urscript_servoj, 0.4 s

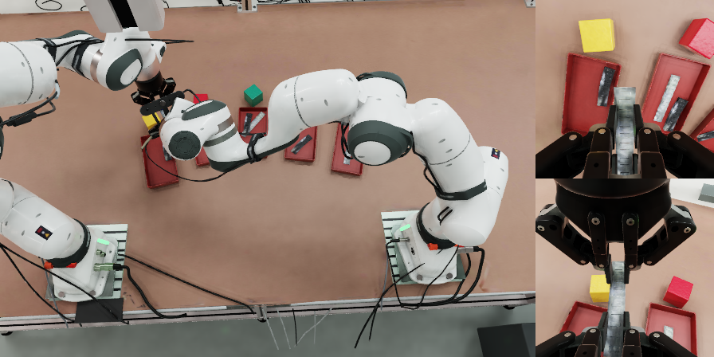R joints 60 45 16 -79 -70 137 91, 346 249 183, 64 30 -71, 42 -91 0, 19. L joints -33 -5 2 -140 0 134 -56, 404 276 187, 0 0 -100, 42 -91 0, 19. Camera -308 -25 1214, 40 -2 -92, -5 -100 0
servoj([1.0484, 0.7823, 0.2779, -1.3836, -1.2211, 2.3831, 1.5928]) # right
rq_move(199) # right
servoj([-0.5751, -0.0854, 0.0380, -2.4357, 0.0011, 2.3437, -0.9819]) # left
rq_move(200) # left

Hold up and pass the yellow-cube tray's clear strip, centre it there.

servoj([1.0507, 0.7821, 0.2768, -1.3846, -1.2210, 2.3827, 1.5966]) # right
rq_move(255) # right
servoj([-0.5709, -0.0840, 0.0370, -2.4369, 0.0007, 2.3480, -0.9829]) # left
rq_move(124) # left
